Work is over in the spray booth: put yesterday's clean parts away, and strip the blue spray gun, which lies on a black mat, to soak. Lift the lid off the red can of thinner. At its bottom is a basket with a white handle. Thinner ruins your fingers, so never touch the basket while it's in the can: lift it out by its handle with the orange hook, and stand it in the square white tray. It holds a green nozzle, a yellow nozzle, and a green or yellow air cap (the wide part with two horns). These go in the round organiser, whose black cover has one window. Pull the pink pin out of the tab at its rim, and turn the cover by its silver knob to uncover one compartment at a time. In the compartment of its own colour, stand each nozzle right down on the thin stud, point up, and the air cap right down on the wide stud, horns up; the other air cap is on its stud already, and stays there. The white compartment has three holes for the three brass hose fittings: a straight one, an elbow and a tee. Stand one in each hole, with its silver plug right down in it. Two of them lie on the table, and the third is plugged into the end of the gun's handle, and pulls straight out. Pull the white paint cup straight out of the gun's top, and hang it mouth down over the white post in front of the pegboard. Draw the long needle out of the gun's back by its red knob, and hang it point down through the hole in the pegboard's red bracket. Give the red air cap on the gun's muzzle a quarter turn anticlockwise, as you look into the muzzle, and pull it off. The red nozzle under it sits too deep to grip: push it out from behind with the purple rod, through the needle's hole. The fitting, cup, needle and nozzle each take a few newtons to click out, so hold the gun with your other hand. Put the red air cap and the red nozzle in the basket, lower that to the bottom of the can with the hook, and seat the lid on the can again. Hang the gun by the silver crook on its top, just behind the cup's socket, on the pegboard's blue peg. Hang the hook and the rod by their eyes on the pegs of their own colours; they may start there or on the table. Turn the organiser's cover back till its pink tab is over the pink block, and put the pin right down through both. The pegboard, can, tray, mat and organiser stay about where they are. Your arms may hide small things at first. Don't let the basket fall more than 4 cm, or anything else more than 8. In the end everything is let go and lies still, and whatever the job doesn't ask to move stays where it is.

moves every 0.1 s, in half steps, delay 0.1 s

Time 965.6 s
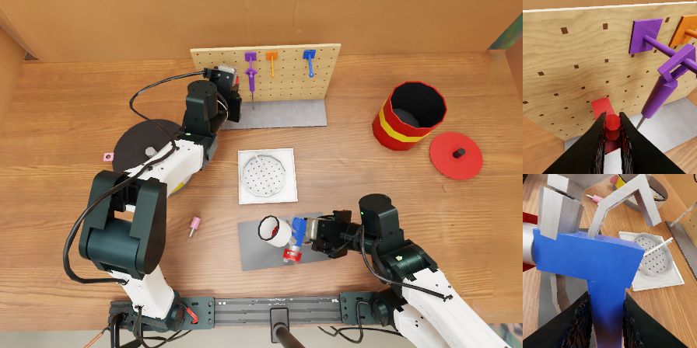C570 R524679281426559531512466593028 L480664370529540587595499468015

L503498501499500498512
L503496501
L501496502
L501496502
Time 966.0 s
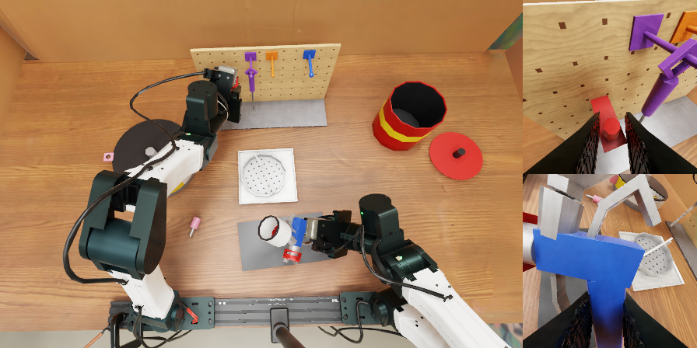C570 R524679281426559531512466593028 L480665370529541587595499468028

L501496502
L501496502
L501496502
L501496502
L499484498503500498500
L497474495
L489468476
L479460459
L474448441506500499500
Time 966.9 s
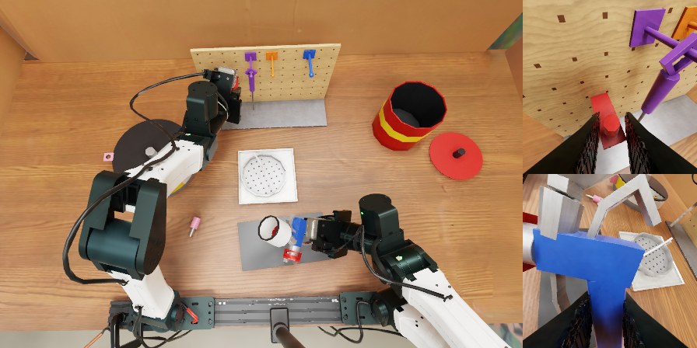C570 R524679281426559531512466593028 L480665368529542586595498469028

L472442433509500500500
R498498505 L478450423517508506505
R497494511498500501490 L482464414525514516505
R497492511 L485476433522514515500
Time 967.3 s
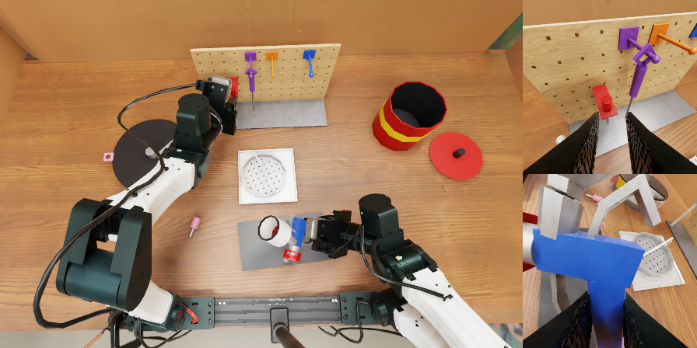C570 R524680281426560530512467594028 L478659357531538587594500467031

R493480508489500501490 L486482439521514521500
R491470508480500505490 L489480440523516521500
R487462505469502506490 L489478424529520527508
R483458503464502509490 L491476414533524530508
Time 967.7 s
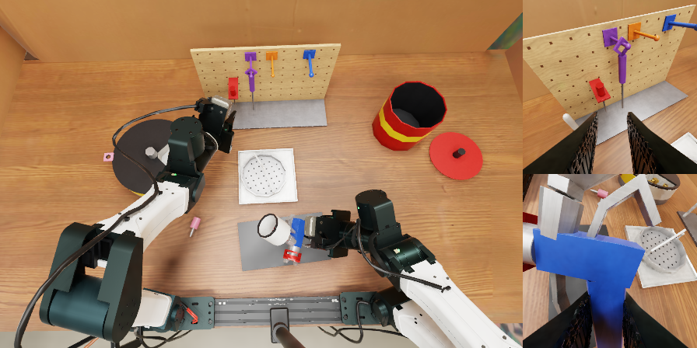C570 R524681280428565523511477597028 L478659347535532588591511460034

R482458501459504509490 L494478412536526532508
R482458501457504510490 L495482413537528534505
R482460501460504511490 L496486415537528537506
R481462504466504512490 L499488416537528537505
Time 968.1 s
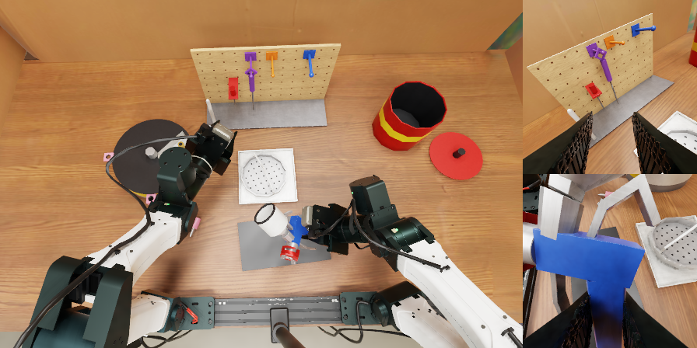C570 R523678278428569507512502599028 L478656334543522587582531452044

R484464504467504511490 L501486419537528537507
R486466503467504511490 L503486420537528537505
R486466503470504512490 L504488422538528536506
R486466503472506511490 L505486424540528535505
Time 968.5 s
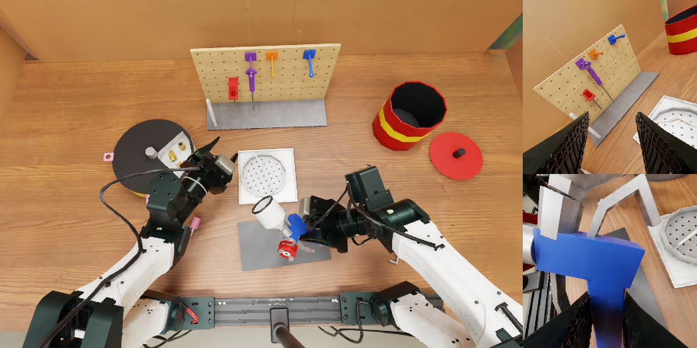C570 R521675276428569494513522597028 L479655321552516584568551448052

R485464502467506511490 L506494425538528536507
R485464502465506511490 L506496425537528537505
R484466504465504511490 L510494428538530536506
R484466504467504511490 L511494430538530536505
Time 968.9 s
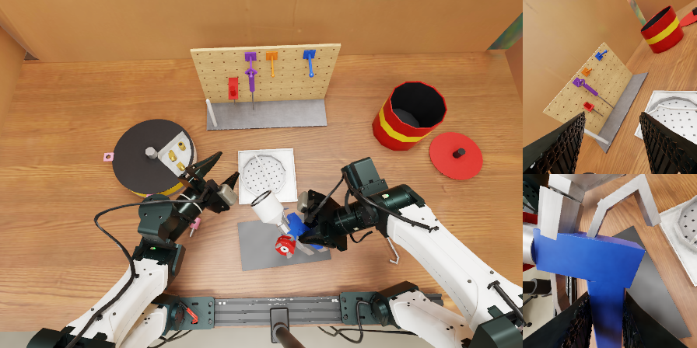C570 R520673274428567483515540590028 L480653310562511578551570450061

R484466504470506512490 L513494433540530535507
R486466503470506512490 L514492435540530535505
R486466503467506511490 L516490438542530534506
R484468504466506512490 L517490440542528534505
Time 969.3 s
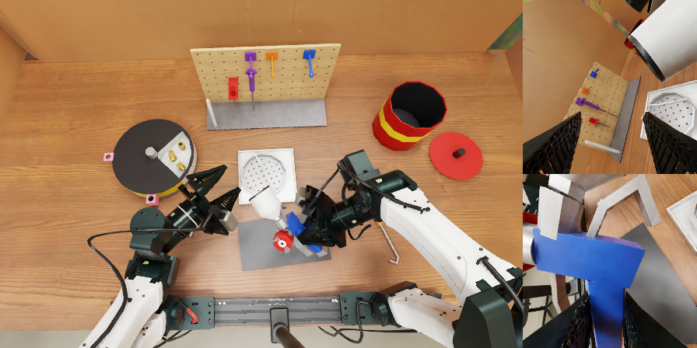C570 R519671273428563472516555582028 L483651301572508569532585458069

R483466503461506513490 L515488448541526532506
R482464501457508513490 L513484454540524530500
R482464505459508514490 L514488460538524527506
R483466507467508514490 L514484467536522523500
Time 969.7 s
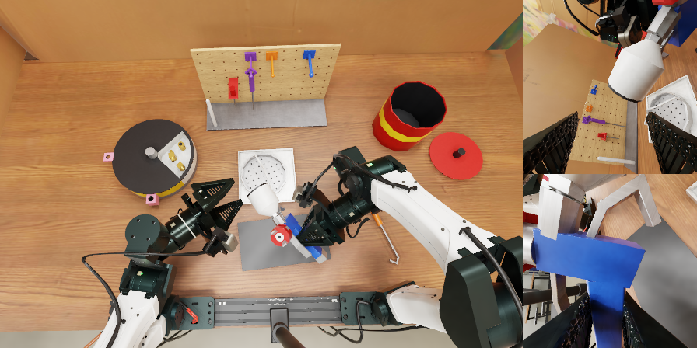C570 R518668271427555459518573566028 L486650293580509560513594469076

R485470511473508513490 L514484472532518521500
R488474511484506512490 L509480479528514514500
R491476508489506513490 L507480487525510511500
R493478504491504512490 L507488492518510511500
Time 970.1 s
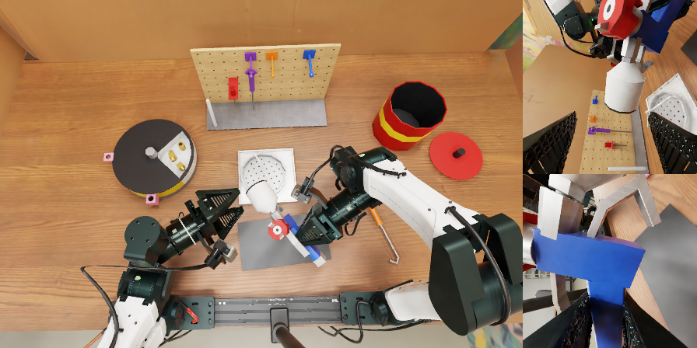C570 R517666270426547452519583553028 L487651289583511554502597478079

R493478499488504511490 L506492494515508510500
R493480499490504510490 L509492495515508510500
R492480502492504511490 L509494495514508508500
R493484504494504510490 L507490496513506507500
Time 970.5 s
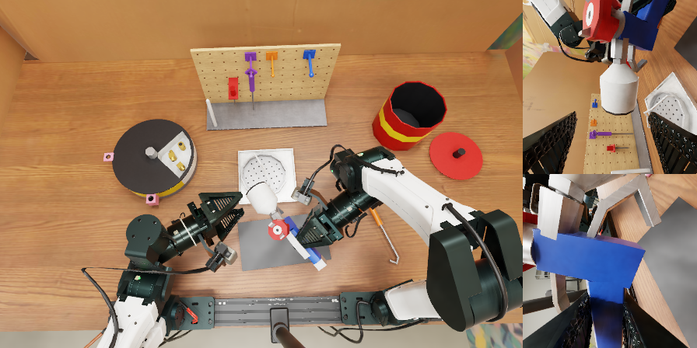C570 R517665268426544449518586547028 L488652288584513552496598481079

R492486507497504511490 L503486498511504503500
R493488508499504510490 L502484499510504501500
R495488507499504510490 L502484499507504501500
R495488507499504507490 L502484499507504501500
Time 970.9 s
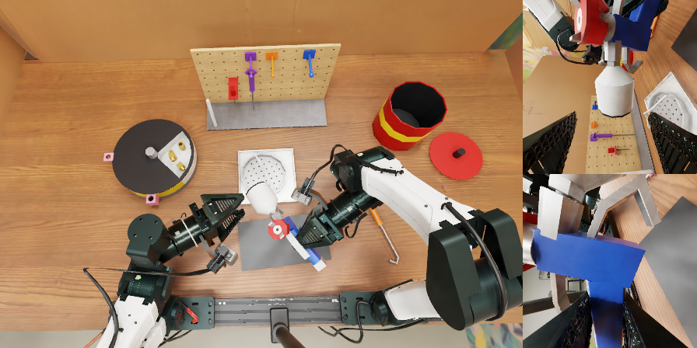C570 R517664268425542449518587546028 L488653288585514551494598483079

R495488507499502507490 L501482502507502501500
R495490507499502507490 L501486502507502501500
R497494506 L500492500
R498496505 L500496500
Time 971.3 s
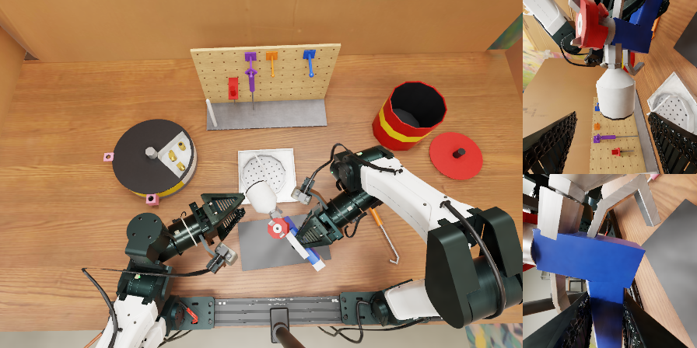C570 R516663268424540449516588545028 L489651288586513550494599485079

R500498504
hold
hold
hold
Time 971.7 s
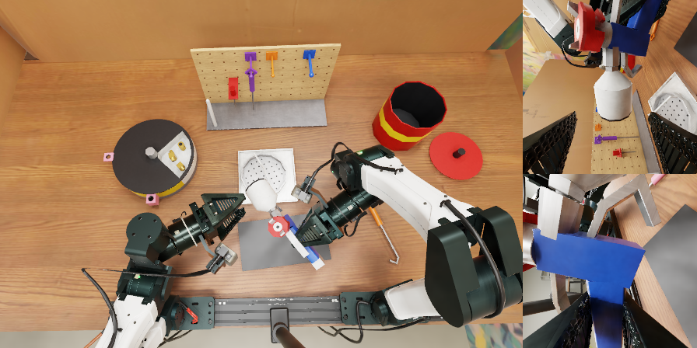C570 R516663269423539450514588545028 L489651288586513549493599486079

hold
L497520499493498499500
L495540498487496501500
L515544506486494499500
L536548512484490495500
L526550510479488496500
L515542519477482497496
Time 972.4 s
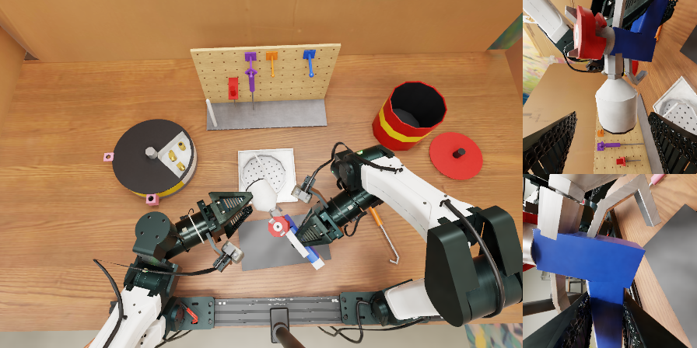C570 R516663269423539450515588545028 L494652289587511547495599487079

L511524524486482496500
L514514524489486497500
L507512521490486499500
L507504521495488498500
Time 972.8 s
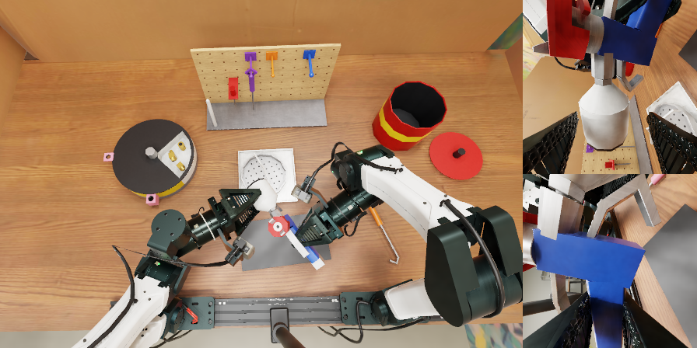C570 R516663269423539450515588545028 L497655291586513550496598481076

L510500522499490498500
L510504522497492499500
L510506517497492499500
L506496510501492497500
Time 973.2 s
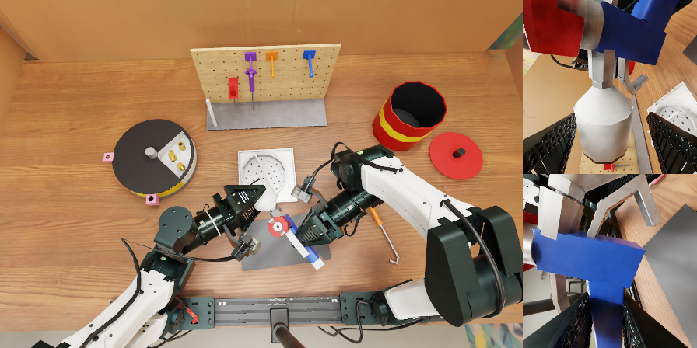C570 R516663269423539450515588545028 L499655293585513551497598481076

L501488506503494496500
L497488506501494497500
L497490506501494497500
L496492505501494497500
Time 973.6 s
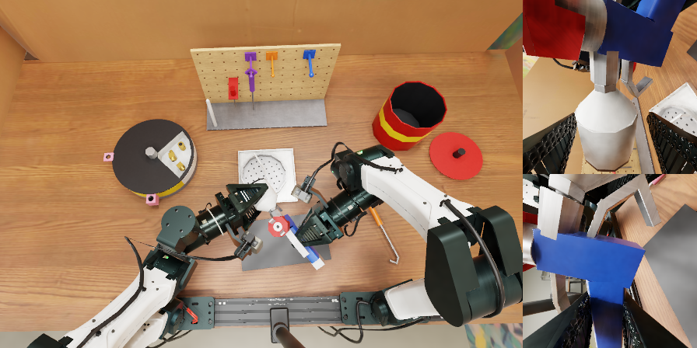C570 R516663269423539450515588545028 L500654294585512551497598482076

L497496504499494498500
L497496504499494498500
L497496504499494498500
L496498505
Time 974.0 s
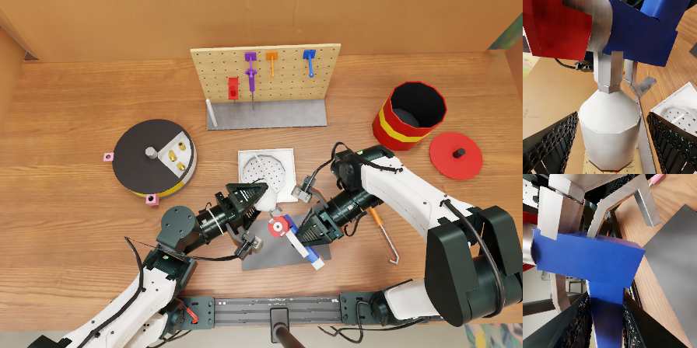C570 R516663269423539450515588545028 L500654294585511552498598482076

hold
hold
hold
hold
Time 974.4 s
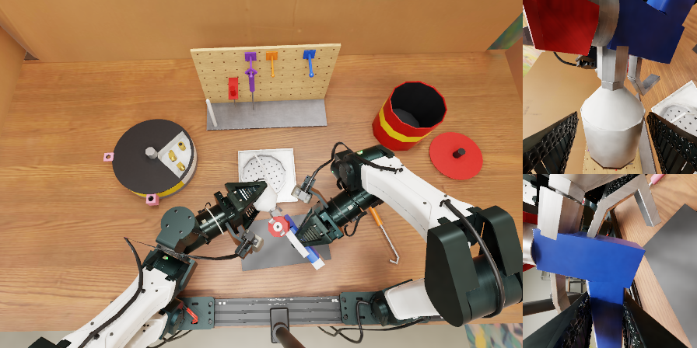C570 R516663269423539450515588545028 L500653295584511554499598482076

hold
L501500497500502500460
L501500497500502500460
L501500497500502500460
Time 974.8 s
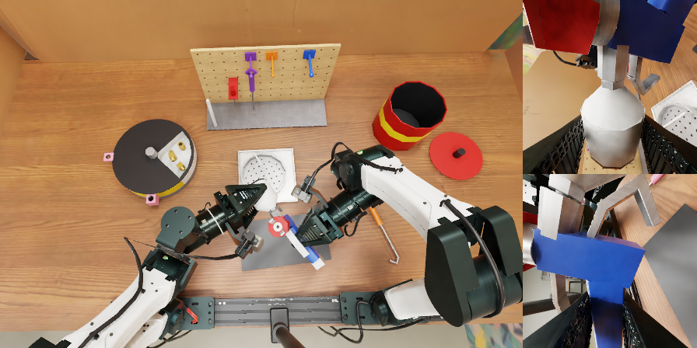C570 R516663269423539450515588545028 L500653295583511554499598482053

L501500497500500500460
L500500500500500500460
L500500500500500500460
L493502508
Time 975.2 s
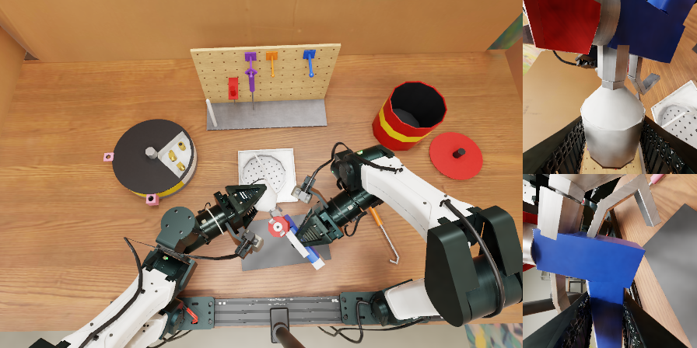C570 R516663269423539450515588545028 L500653295583511554499598482052

L486504519
L482506526
L478506531
L477508529
R503502496 L475510530501492502490
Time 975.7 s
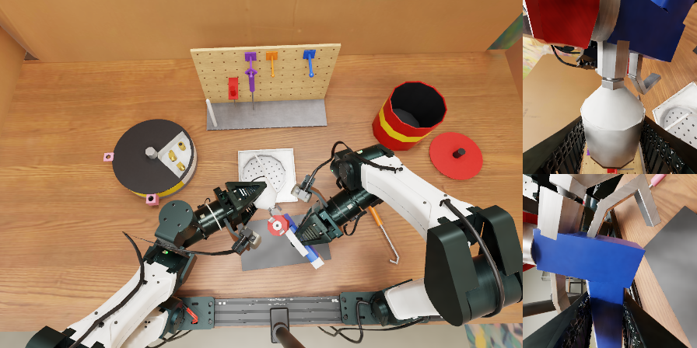C570 R515662269422538450515588545028 L499653297585511552499598481052

R503502496 L485508522
R503502496 L488504520
R503502496 L490502519
R503502496 L490498519
